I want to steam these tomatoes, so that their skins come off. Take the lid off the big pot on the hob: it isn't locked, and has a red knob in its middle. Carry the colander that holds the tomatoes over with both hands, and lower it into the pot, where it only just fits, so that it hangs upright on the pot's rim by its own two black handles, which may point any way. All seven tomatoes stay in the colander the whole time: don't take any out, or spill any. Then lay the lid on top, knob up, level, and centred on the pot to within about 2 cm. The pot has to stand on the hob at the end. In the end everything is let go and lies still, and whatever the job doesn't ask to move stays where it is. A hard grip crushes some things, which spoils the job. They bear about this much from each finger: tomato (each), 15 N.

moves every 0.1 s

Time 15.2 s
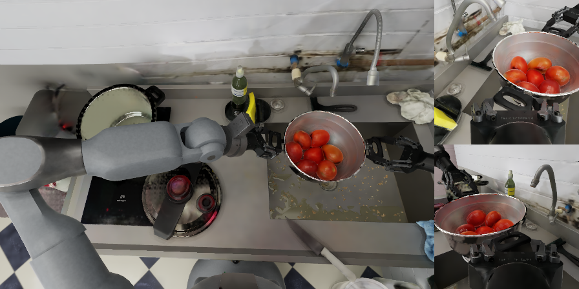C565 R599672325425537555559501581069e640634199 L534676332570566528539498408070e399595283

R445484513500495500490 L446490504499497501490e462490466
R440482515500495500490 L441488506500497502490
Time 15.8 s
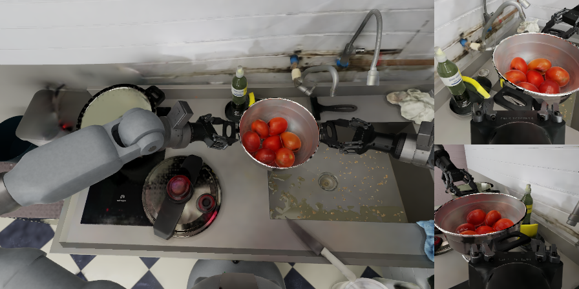C565 R564662335421537549553502585069e641625213 L498665337568566533546498411070e375597258

R438480514501495500490 L440489506499497502490e477502459
R437481514500495500490 L440489506499496502490
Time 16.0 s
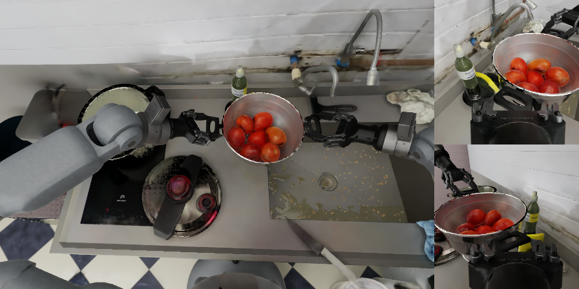C565 R552658338419536547551501586069e640621221 L485661339567566535548499412070e370598250

R437482513500495499490 L440491505498496501490
R437481514500495500490 L440491505498496501490
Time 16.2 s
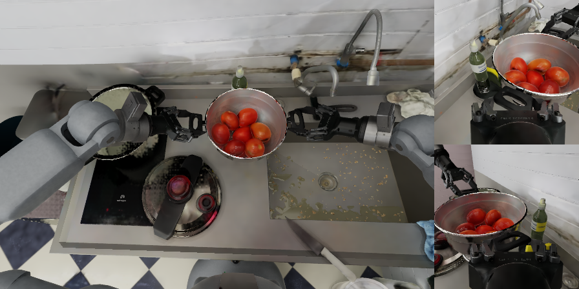C565 R539655341419537545548501587069e639616230 L473658340566566537550499413070e365602242

R438481514501495500490 L441490505498496501490e488509470
R438481514501495500490 L441490506498496501490e491506473
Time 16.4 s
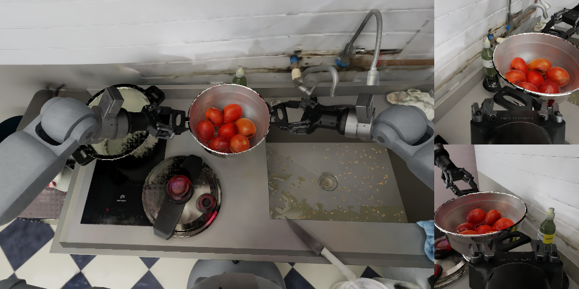C565 R530653344418537543547501588069e636613237 L464655342565566538552499414070e363604238

R438481514500495500490 L441490506498496501490
R437482514500495500490e476488547 L441492506498496501490
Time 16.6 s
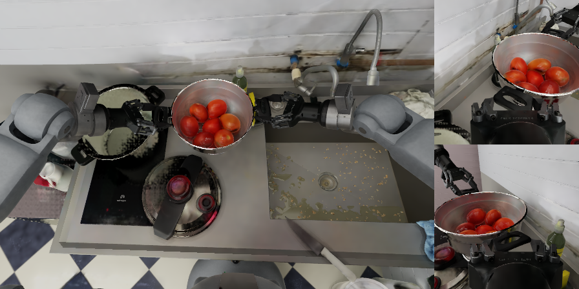C565 R518649347417537541544501590069e632609246 L452652343564566540554499416070e361607233

R437483514501495500490e473492546 L441492507498496501490
R436484514501495501490 L440494507498496501490
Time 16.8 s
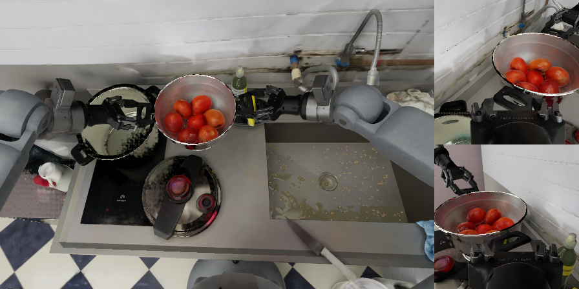C565 R506647351416538539542501591069e627607256 L440649345563566541555499417070e360610230

R436485514501495501490 L440495506498496500490
R436487515500495501490 L440497506498496500490e499498491
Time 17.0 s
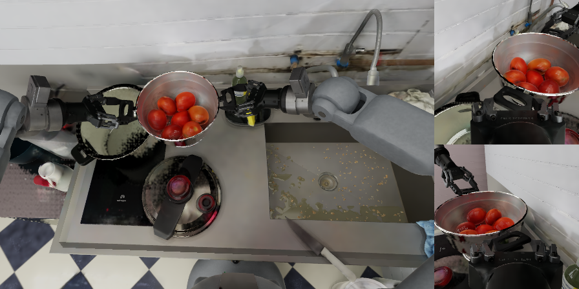C565 R493645354415537536540501592069e620605265 L427647347562566543557499418070e359613228

R436488515500495501490 L440497507498495500490e501490494
R435489515501496501490 L439499507498495501490
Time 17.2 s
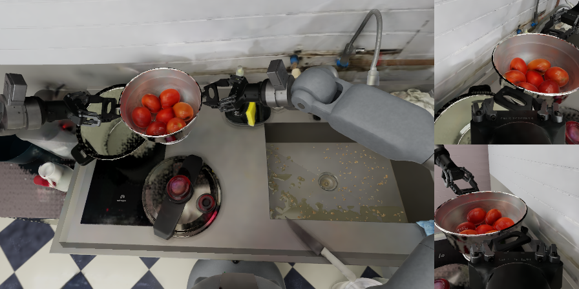C565 R478643358414537534537501593069e609603275 L412645349561566545560499420070e359611226

R435490515501496501490 L439500508498496501490
R435492515500496501490 L439502508497496501490
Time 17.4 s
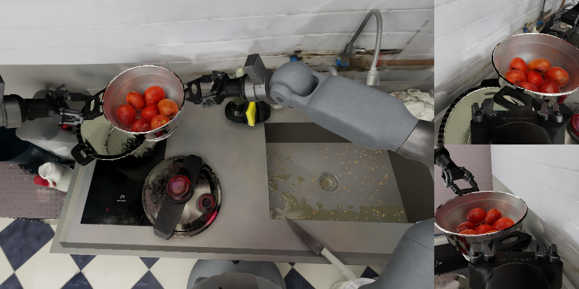C565 R465642362413537532535501594069e599602282 L399644351560566546562500421070e359610226

R435493515500496501490 L439503507497495501490
R436497514500496501490 L441508506497495500490
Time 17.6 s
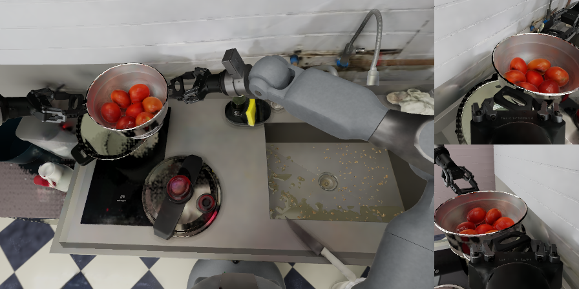C565 R456642364412538530533501594069e591603287 L390644352559566547563500422070e360607228

R439500514500496501490e447516525 L443510507498496500490
R450508511500497501490e457521520 L453517506498496500490
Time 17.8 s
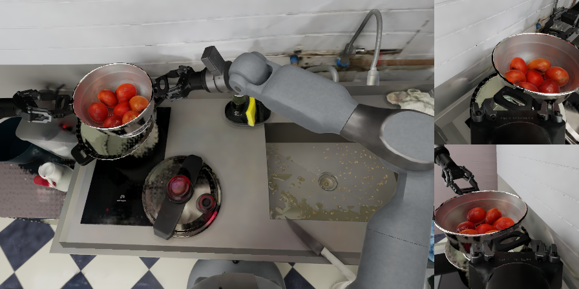C565 R441644368412538528530500595069e578606293 L376646354557566549565500424070e361605231

R459514508 L463523505497497501490
R472516504 L476526503497498500490e505494515
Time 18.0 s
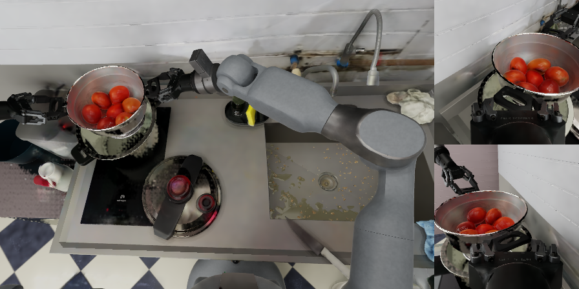C565 R434648369412538527529501596069e571610296 L369651355557566549566499425070e362605234

R480514503 L483523502
R489505501 L492515501
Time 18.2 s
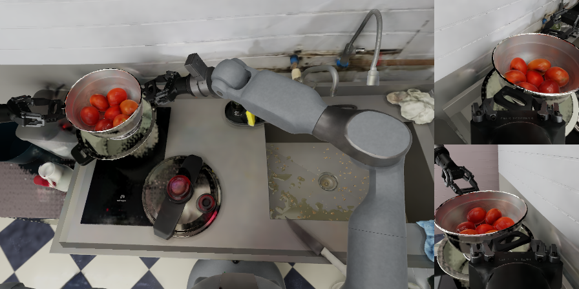C565 R432651370412538527529501596069e569612297 L367653355557565550566499425070e362604235

R495499500 L498508500497499501490
R498493500e501504501 L501502500
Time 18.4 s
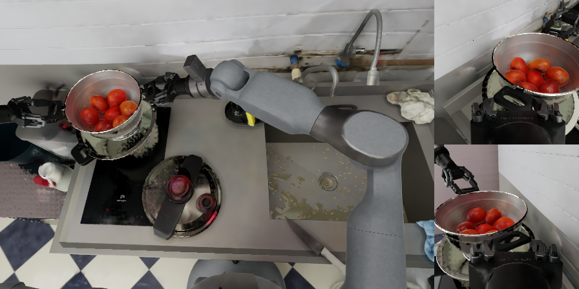C565 R431652370412538527529501596069e568613297 L366655355557566549566499425070e363604236

R498494499 L502502500
R498494499 L502503499
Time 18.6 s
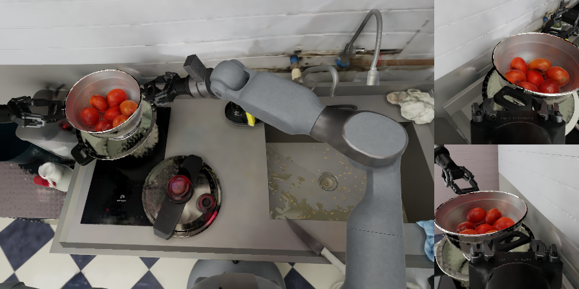C565 R431652370412538527529501596069e568613297 L366655355557566549566499425070e363604236

R498494499 L502503499
R498495499 L501503499
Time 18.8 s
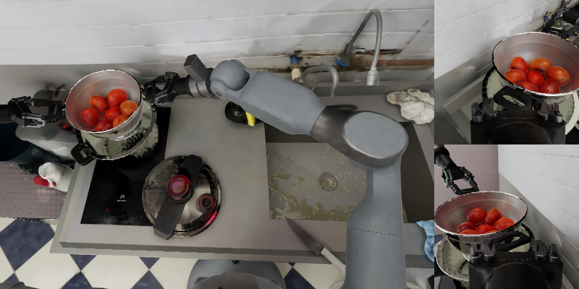C565 R431652370411538527529501596069e568613297 L366655355556567549567499425070e363604236

R498495499 L501502500
R498496499 L501502500
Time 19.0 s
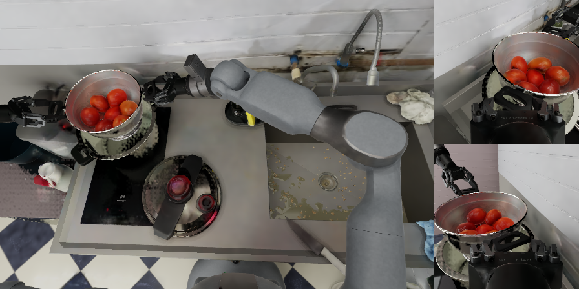C565 R431652370411538527529501596069e568613297 L366655355556567549567499425070e363604236

R498496499
R499496499
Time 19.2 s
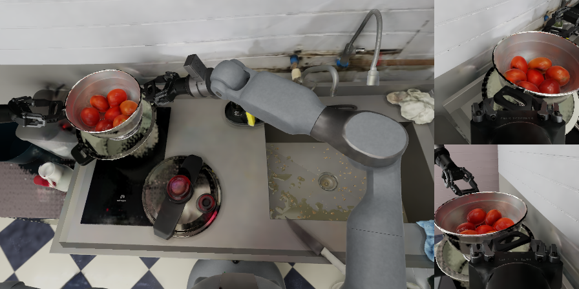C565 R431652370411538527529501596069e568613297 L366655355556567549567498426070e363604236

R499497499
R499498499
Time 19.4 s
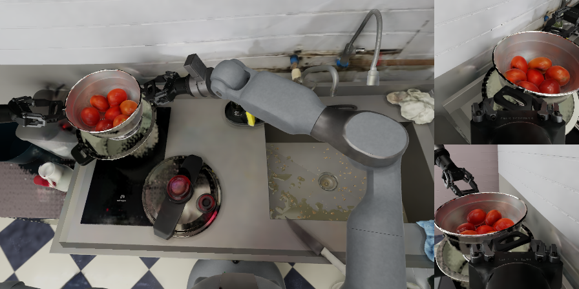C565 R431651370411537527529501596069e568614297 L366655355556567549567498426070e363604237

R499498499
R499499499
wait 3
R496507501 L497507501
R493515502 L494515502
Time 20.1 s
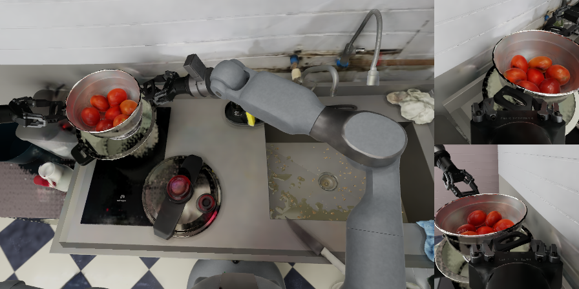C565 R430652370411537527529501596069e567614297 L365657356556567549567498426070e363604237

R489528503 L490526503
R488538504 L489532504
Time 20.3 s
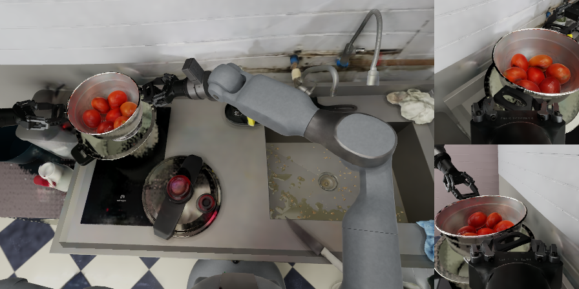C565 R428657371411536527529501596069e565617298 L363663357556567549567499426070e363605239

R491543502 L492536503
R495542501e493526503 L495536502
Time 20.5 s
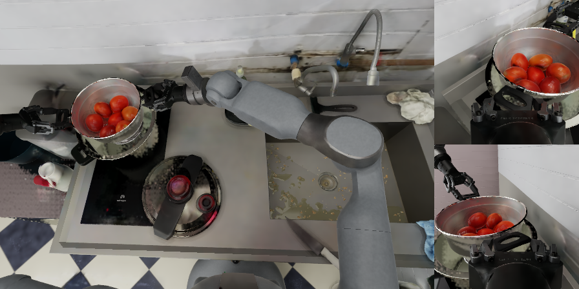C565 R426664372411536527529501596069e563622299 L361671357556568548567498426070e363607242

R499538500e497524502 L499532501
R499534498 L500528500
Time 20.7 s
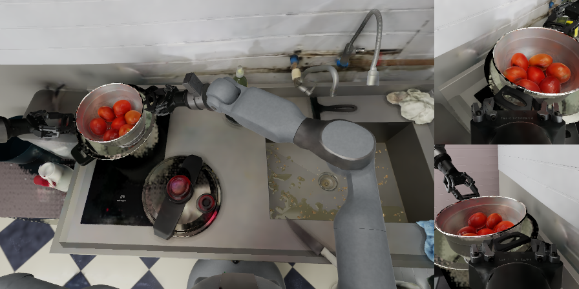C565 R426671372411536527529501596069e562626299 L361678357556568548567498426070e363609243

R500527498 L500522501501501499490
R500524498 L500519500
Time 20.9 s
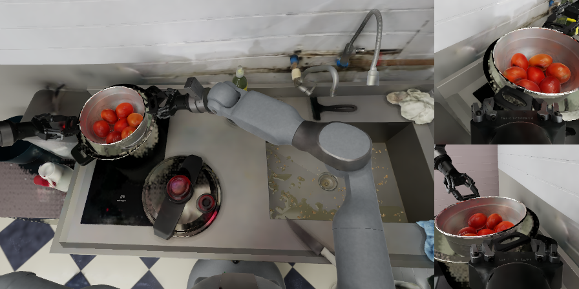C565 R426674372411536527529501596069e562628299 L361681358556567548566498425070e363610244

R499519498 L500513500
R500515499 L500508500
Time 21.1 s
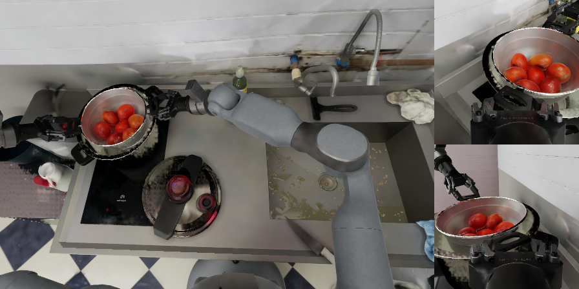C565 R426677372411536527529501596069e562630299 L361684358557567549566499425070e363611245

R500511498500501499518 L500505500500500500518
R499510497500500498518 L499504499499500500518
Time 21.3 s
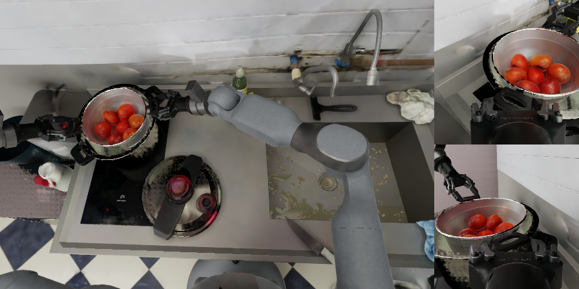C565 R426676372410535528530501595075e561630299 L361685358557566549566499425076e363611245

R500510497500500498515 L500504498499500500515
R502514498499500497505 L500503497499500500505
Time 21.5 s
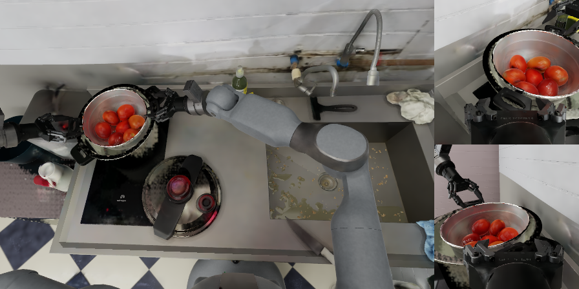C565 R424674371410533527529501596085e561630299 L361685358557567549566499425086e364611245

R506518501499501496500 L500502497
R507519501499501496500 L499502497
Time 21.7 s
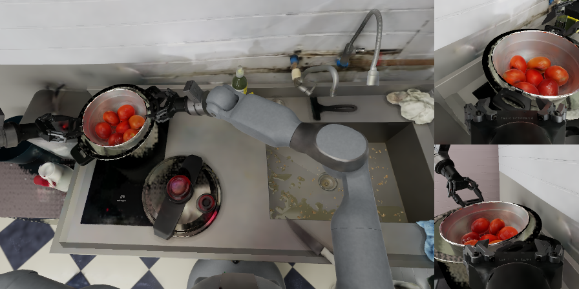C565 R425676371410535527529501596085e561630299 L361685358557567549566499425086e364611245

R505514501 L499502498
R503509500 L499502498
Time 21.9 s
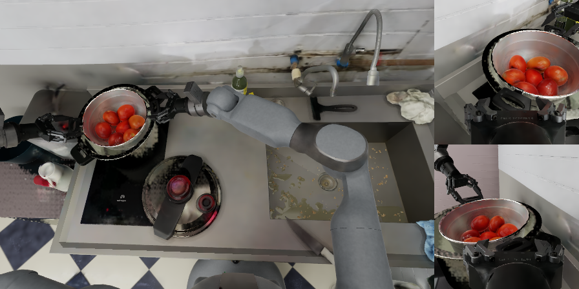C565 R425677371410535527529501596085e561630299 L362685358557567548566499425086e363611245

R503507500 L499502498
R502506500 L499502499
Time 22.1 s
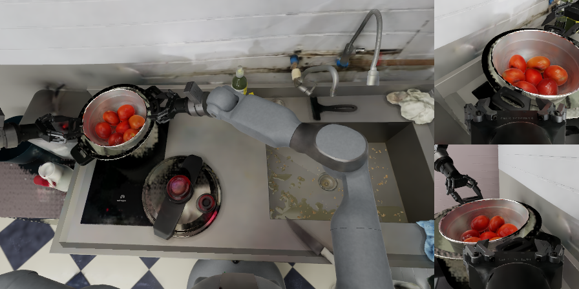C565 R425677371410535527529501596085e561630299 L361685358557567548566498425086e363611245

R502506501
R502506501
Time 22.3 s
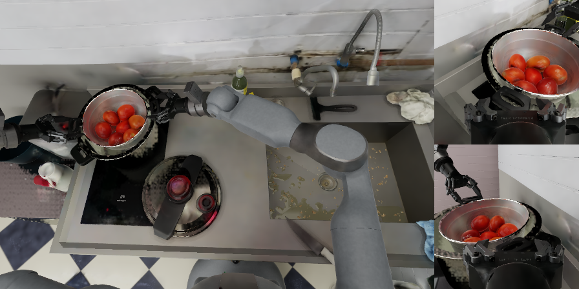C565 R425677371410535527529501596086e561630299 L361685358557567548566498425086e363611245

R502505500
R502505500
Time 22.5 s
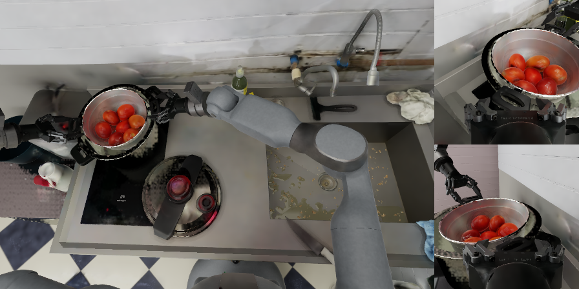C565 R425677371411535527529501596086e561630299 L361685358557567548566498425086e363611245

R502505500
R502505500
R502505500
R502505500
R502505500
R502505500
R502505500
R508501499 L498492498
R513497497 L497484497
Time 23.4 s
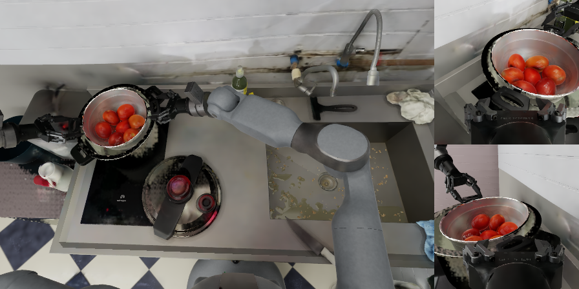C565 R427678371411537527530501596086e563630299 L361683357557567548566498425086e363611244

R523489494 L500473492
R526476491 L504468485501500499500
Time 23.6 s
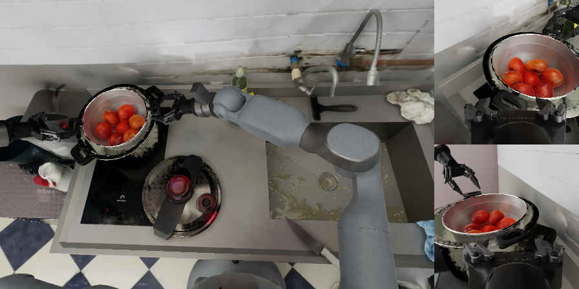C565 R433677369412538527530501595086e568628298 L360678355556567548566499425086e362611239

R533471488 L527475475503500497516
R537470485 L546487467504500496516
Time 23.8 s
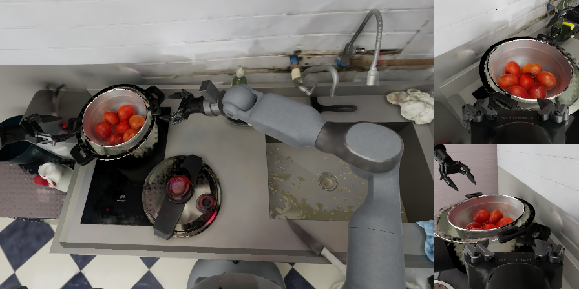C565 R438674368412538527530501595086e574625297 L361674351555567550568499426090e360613232

R539471482 L565492464505502494511e498638451
R540472482 L576484468508502493500e513625464
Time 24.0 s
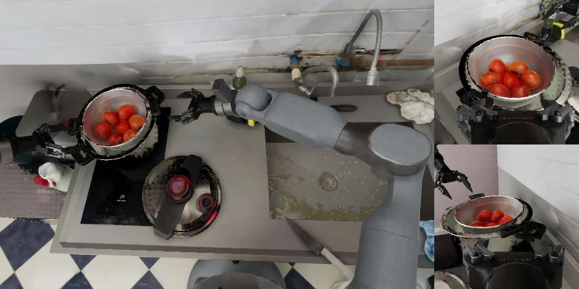C565 R450669364412538528530501595086e586621293 L374676341558564549567495426102e358642220

R540474481 L573475465510501494500e520590463
R541475480 L563482461508501496500
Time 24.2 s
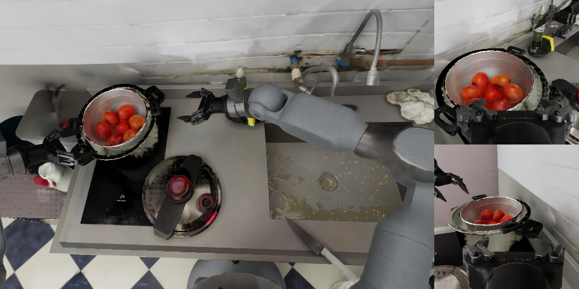C565 R458665361412538528530501595086e595619289 L388672334561558553568497426102e363660212

R542476480 L559495461505501498500
R542476481 L557502461504501498500e520530458
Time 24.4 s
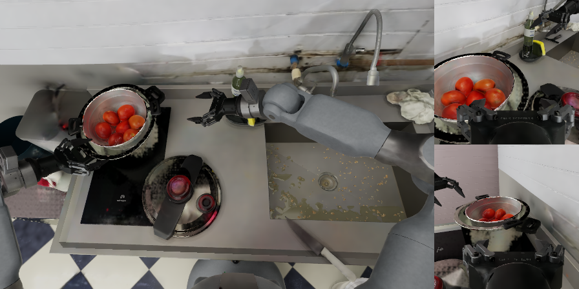C565 R465663358412538528530501595086e601617285 L396672328562556555568497426102e366667207

R541476481 L556509462505501497500e522522453
R541477481 L554516462504501497500
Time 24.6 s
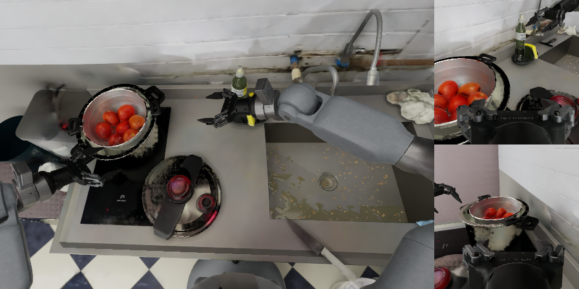C565 R477658354412538527530501595086e610615278 L409675319564552557568498426102e373673195

R542477481 L553523463503501497500
R542477482 L551525465504501498500e533515450
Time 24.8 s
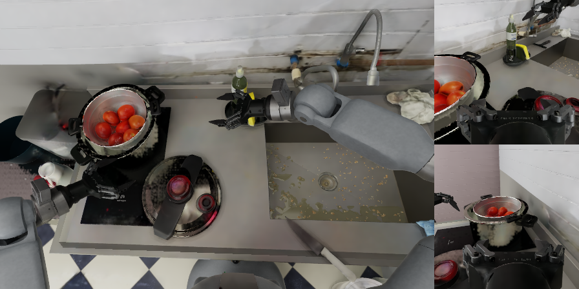C565 R486655350412538527530501595086e617614271 L420680312565549558568498426102e380679185

R539477484 L547533467503500498500e533503445
R537479485 L545538468502500497500
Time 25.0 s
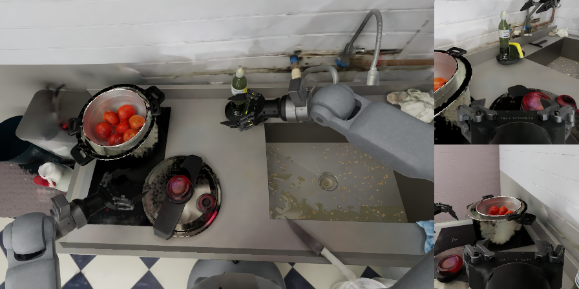C565 R494652347412538527530501595086e622613264 L428687305565547560568499427102e387680174

R527482488 L539537473502501497500
R520485491 L533535478502501498500e529495464
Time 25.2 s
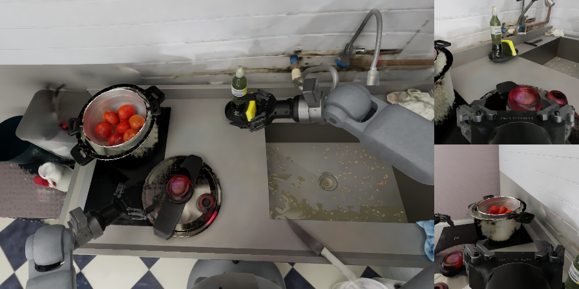C565 R499650346412538528530501595086e625613260 L434693301566545560567498426102e394681168

R508489494 L524527484e518490473
R501492498 L518521486500500499500
